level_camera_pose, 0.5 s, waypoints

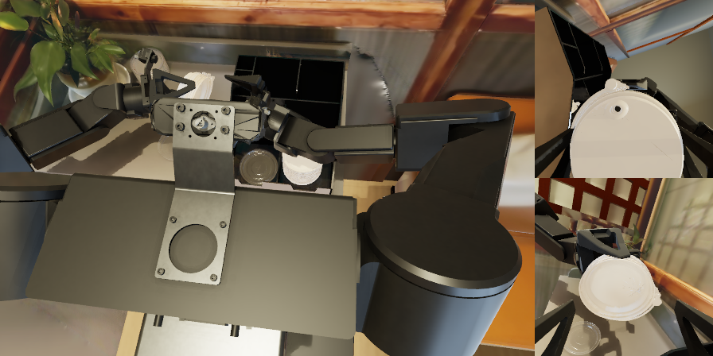R -134 565 418, -89 -17 42, 45 -27 85, 98. L -186 564 438, 99 2 11, 5 -95 -32, 89. Base. Camera 773, -6 92 40, 100 7 0
R467641354411483542545473585098 L453641360599502511505405468089 B500500500

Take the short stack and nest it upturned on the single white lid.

R465642354410483541544473585100 L454640360599501510504405468086
